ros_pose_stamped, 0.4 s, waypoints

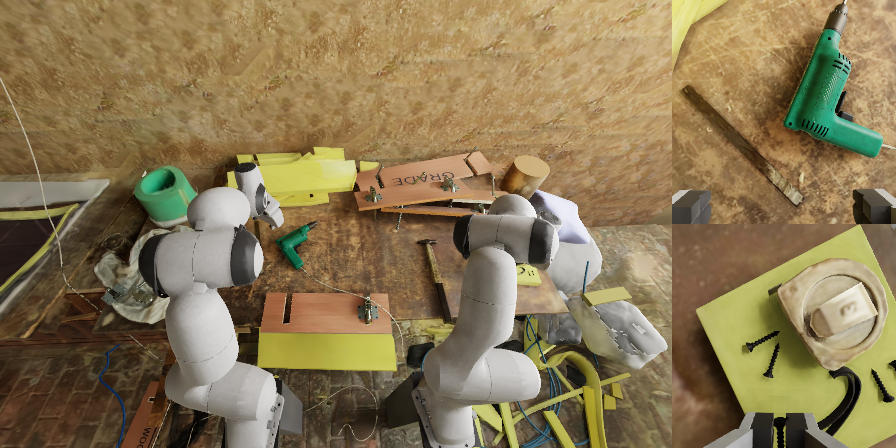R 445 -720 71, -3 -3 -100, -58 -82 4, 6. L 598 305 213, -1 0 -100, -55 -84 0, 76. Camera -117 35 1091, 62 -2 -79, -4 -100 -1
right_pose: {position: {x: 0.4447, y: -0.7204, z: 0.0708}, orientation: {x: 0.953, y: -0.302, z: -0.010, w: 0.017}}
right_gripper: {position: 0.0064}
left_pose: {position: {x: 0.5979, y: 0.3052, z: 0.2131}, orientation: {x: 0.958, y: -0.287, z: -0.003, w: 0.000}}
left_gripper: {position: 0.0763}

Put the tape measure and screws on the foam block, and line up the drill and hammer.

right_pose: {position: {x: 0.4525, y: -0.7247, z: 0.0488}, orientation: {x: 0.955, y: -0.297, z: 0.001, w: 0.000}}
right_gripper: {position: 0.0031}
left_pose: {position: {x: 0.5979, y: 0.3052, z: 0.2133}, orientation: {x: 0.958, y: -0.287, z: -0.002, w: 0.000}}
left_gripper: {position: 0.0780}
